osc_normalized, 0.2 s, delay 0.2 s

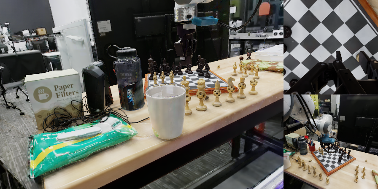R 525 13 119, -1 0 -100, -23 97 0, 36. Camera -72 584 266, 83 -46 -33, -51 -85 -9

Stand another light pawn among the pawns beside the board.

[0.030, 0.070, -0.005, 0.000, -0.001, 0.018, 0.20]
